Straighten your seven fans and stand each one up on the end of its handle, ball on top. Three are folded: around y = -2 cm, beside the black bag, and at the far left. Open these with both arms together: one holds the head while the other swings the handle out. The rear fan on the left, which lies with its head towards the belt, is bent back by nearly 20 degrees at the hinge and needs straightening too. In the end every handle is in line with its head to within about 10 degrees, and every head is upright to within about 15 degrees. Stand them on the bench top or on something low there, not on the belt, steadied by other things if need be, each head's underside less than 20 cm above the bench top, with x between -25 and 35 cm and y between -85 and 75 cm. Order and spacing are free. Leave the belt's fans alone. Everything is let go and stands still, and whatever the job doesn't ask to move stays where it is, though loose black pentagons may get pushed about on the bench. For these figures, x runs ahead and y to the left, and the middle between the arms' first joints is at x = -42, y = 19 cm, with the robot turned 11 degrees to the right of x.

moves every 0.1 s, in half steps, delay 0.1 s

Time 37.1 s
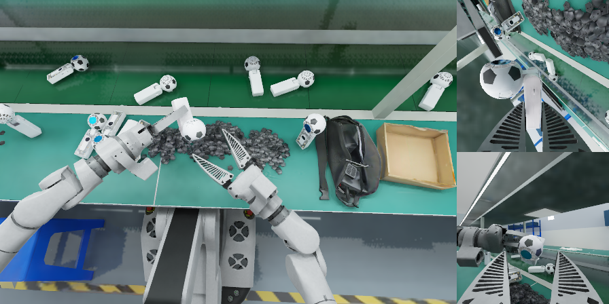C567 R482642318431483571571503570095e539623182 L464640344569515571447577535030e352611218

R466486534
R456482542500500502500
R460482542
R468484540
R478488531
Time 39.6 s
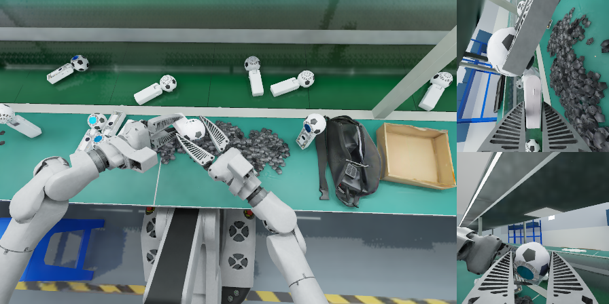C567 R470638330431483571571504570072e534625190 L459656342561546564491585448030e363620213

L503520482453480472490
L505516480455482474490
L507514480457482474490e524508507
L505508486469486482490
L503504490479492489490
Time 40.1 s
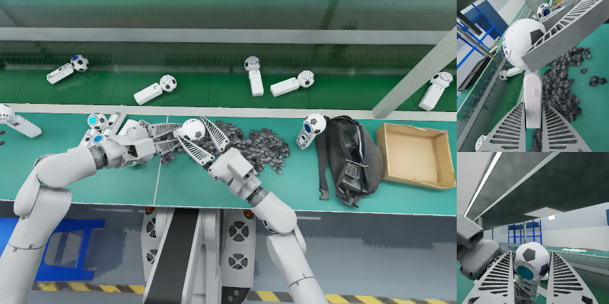C567 R470638330431483571571504570072e534625190 L460662337563556553518556419030e371624213

L502500496490496493490
hold
L502496500
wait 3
L500498500500500500526
L500498500500500500526
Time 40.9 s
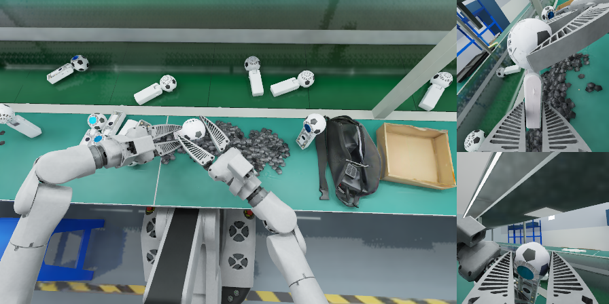C567 R470638330431483571571504570072e534625190 L461663335564558551522550416031e373624213

L500498500500500500523
hold
hold
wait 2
L492494494
L485488489
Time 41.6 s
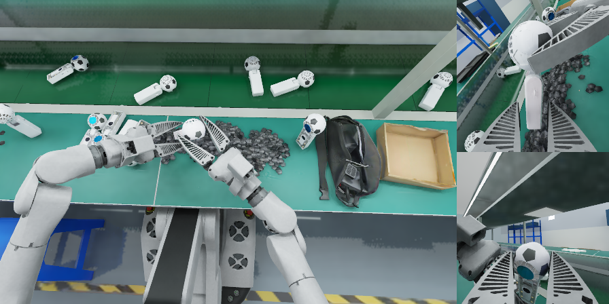C567 R470638330431483571571504570072e534625190 L461662336564557552523550416054e372624213

L469478474
L458470462
R513500487496496492490 L442474459501508512505e431472485
R527500473489492483490 L430482458503514522505e408454501
R561508443476486463490 L406500467506524540510
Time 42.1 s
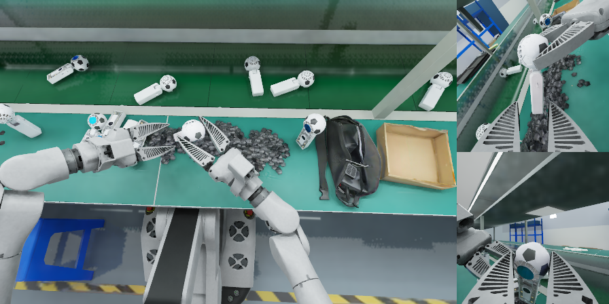C567 R471638328429487569570502572072e539622188 L450654329563559550518552416057e363620210

R584518416467480446490 L398514471505534550509
R583548402467474440490 L399514485507542552513e399394561
R575576398469472440490 L400520493507544552509e405378567
R552574425478480457490e548426492 L390528498505544554510
R527568449485488475490e505486490 L396528497503546552507
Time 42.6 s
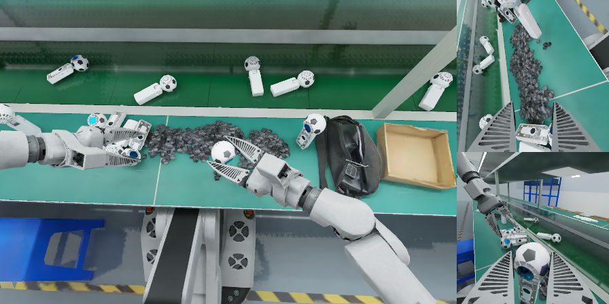C567 R491644310423534554555492583072e570594181 L427659322548581534468552421075e341599221

R513538477492498490490 L408532503500548546506e473408565
R504508496 L416534506500546540500e485412569
R502502500 L429516518502532530500
R504502504e488520495 L457510514501520518500
R504500504e488520495 L480506507500510508500
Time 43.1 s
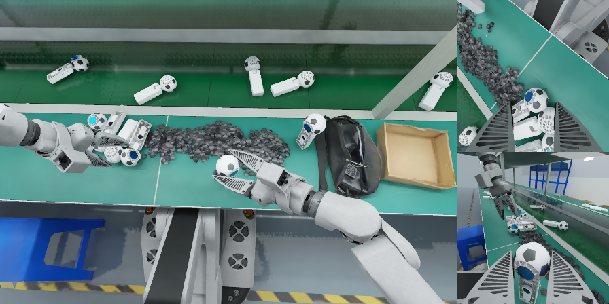C567 R493651305424542550552492585072e571593180 L408667321528594519427533440082e337582234

R500496504 L492502502e496482508
L496504500e496486504
L494498504
L500500500
hold
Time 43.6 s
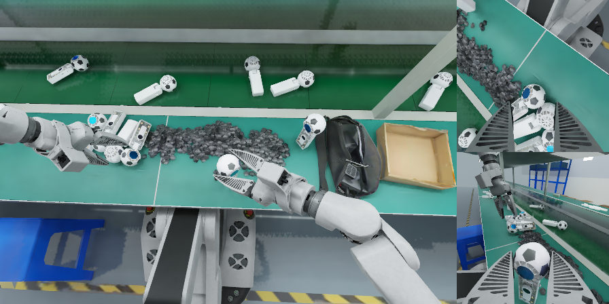C567 R493651306425542550552492585072e570595179 L407668322526595518424532443082e337579236

hold
hold
hold
L504514500502496502500
L508526500504494502500
L514538499506494504500e498494500
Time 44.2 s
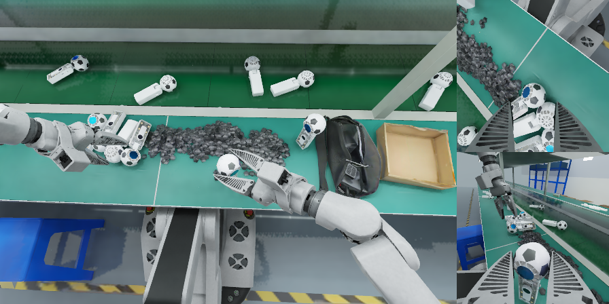C567 R493650306425542550552492585072e570595179 L407669322525595520426532441082e337580236

L516546501506494504500e500492506
R500510500e490516499 L503528514506494504500
R500520498e486520499 L503522512
R500524500 L508524510
R498526500 L508526510e507492518
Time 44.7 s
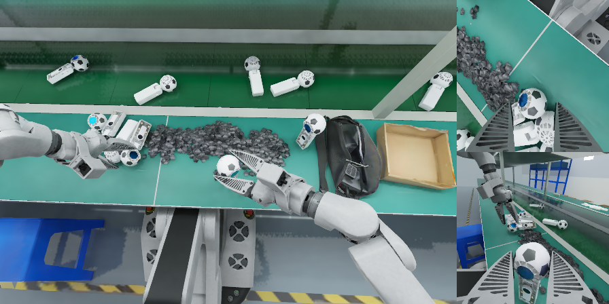C567 R493653305425543550552492585072e568597179 L409678323522595524427532439082e338581237

R498516502 L508524508e505488520
R500508502 L499512520
L501514514
L504514506
R498500500500498502529 L504508504500502500460
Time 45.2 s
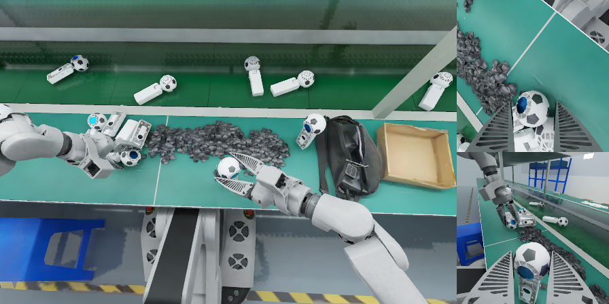C567 R493657306425543550552492585072e567599179 L411684324522595524428532439082e339580240

R498500500500498502529 L502502502500502500460e500492508
R500496502500500500525 L500500500500502500460e498490506
L500500500500500500460
L500502498500500500460
L500500500
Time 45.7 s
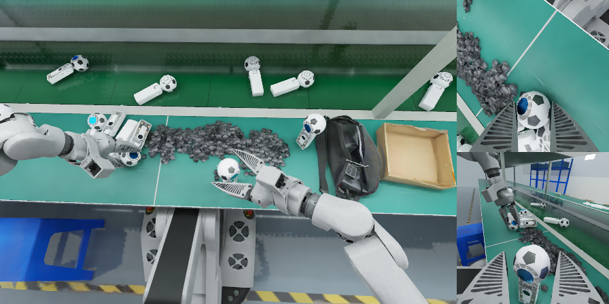C567 R492656305424542549551492586099e567599180 L411685325522595524427532439065e339580241

hold
R510498495 L500488500
R516494491 L498478498
R529488477 L490442493502488494490
R538478466 L477414489505478490490
R542480456 L455410474507462480490
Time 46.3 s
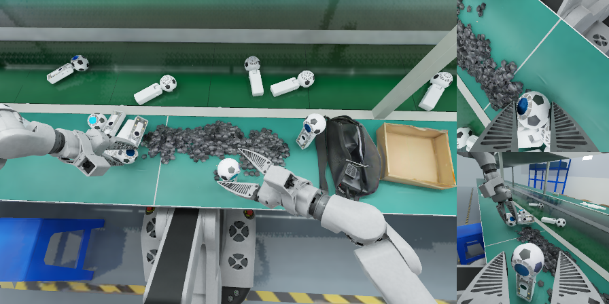C567 R498653304425542551552492585099e568597177 L411676324524593526432536436065e336575237

R542484454 L440410465509450472490e439374397
R528494463 L418434458510446469490
R517500471 L410448461512444467490
R507498486 L417462446512436451490e479584283
R500498492 L401458435513422433490e493628236
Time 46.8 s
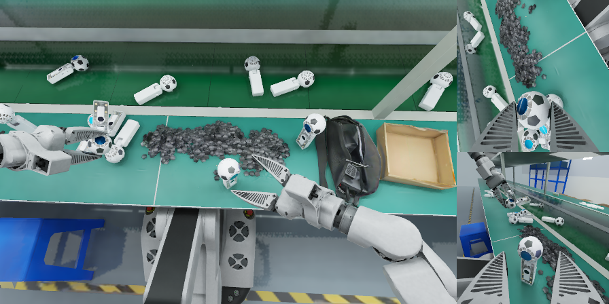C567 R507649297425543550552492585099e570592171 L402654324533583545465555425065e327560214

R498496496 L355456437514408423490e513636201
R496496496 L305464438512398421490e540622190
R496498496 L283484437508398421490e568598214
R496496498 L311500438506412426490e586572271
R498496498 L369502453507434434490e588558349
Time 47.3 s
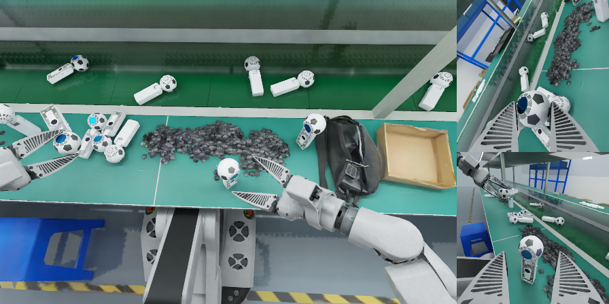C567 R507649297425543550552493585099e570591171 L382642318538555575539564434064e331583173

L407490477509448439490
L410484493509452441490
L408484497509452441490
L404486501509454439490
L402494499505454440490
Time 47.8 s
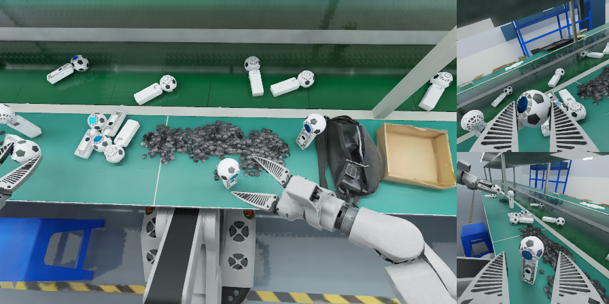C567 R507649297424543549552493585099e570591171 L358640313523532592590528468064e351596151

L400500501501454440490e548536496
L404502505501456438490e540536506
L402508507499458440490
L404512511499458438490
L407518517499456438490
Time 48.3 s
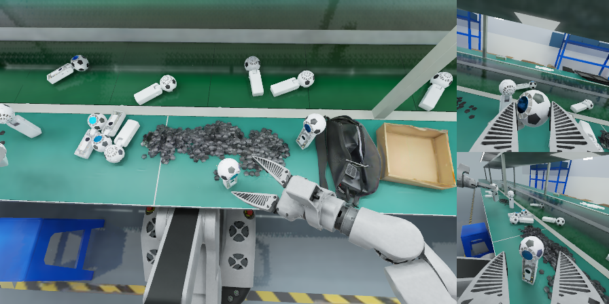C567 R507649297424543549552493585099e570591171 L332640314500525597596474507064e363607152

L409522521499456438490
L415524530505458440490
L422528538509460443490
L444524535510470457490
L464516532509480474490
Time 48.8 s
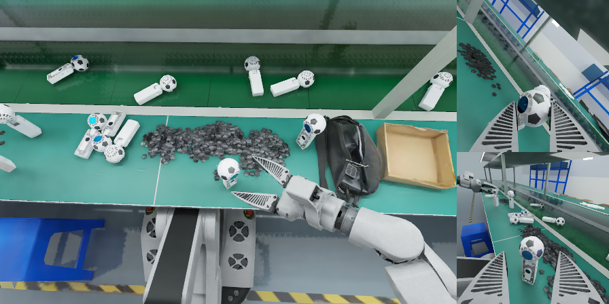C567 R507649297424543549552493585099e570591171 L310647319478530593561430537064e373620166

L481506517505490488490
L490496507504496496490
L494494500
L494496500
L494494500
L494494500
L496496500
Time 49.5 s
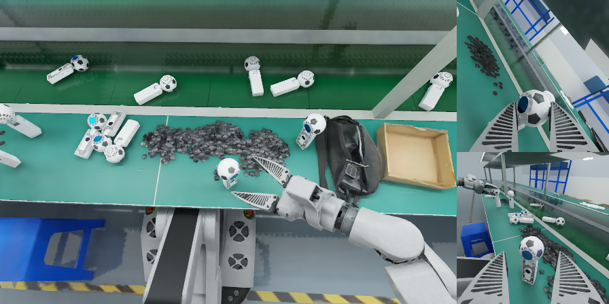C567 R507649297424543549552493585099e570591171 L307649322475529592553424538064e375623172

hold
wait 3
L500510500
L502518502498500498490
L504526502
L508528504
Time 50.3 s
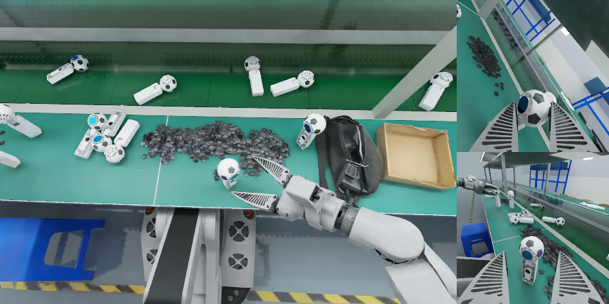C567 R507649297424543549552493585099e570591171 L306651322474529592552424539064e375623172

L504522502
L504514502
L504508502
L504504502
L502504500500502500538
